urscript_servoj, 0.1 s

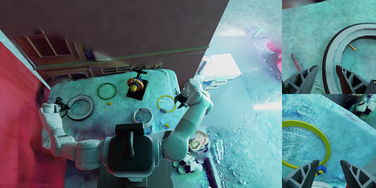R joints 10 -51 -71 -54 -134 41 -52, 424 -357 77, -14 30 -94, -90 -43 0, 42. L joints 67 -43 -93 -48 0 31 -52, 486 551 52, 56 -12 -82, -21 -98 0, 33. Camera -169 -33 1320, 50 -3 -86, -5 -100 0
servoj([0.1684, -0.8844, -1.2306, -0.9406, -2.3415, 0.7194, -0.9119]) # right
rq_move(125) # right
servoj([1.1632, -0.7564, -1.6208, -0.8379, 0.0045, 0.5495, -0.9060]) # left
rq_move(152) # left

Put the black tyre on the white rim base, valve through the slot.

rq_move(129) # right
servoj([1.1518, -0.7625, -1.6130, -0.8224, 0.0096, 0.5400, -0.9013]) # left
rq_move(154) # left
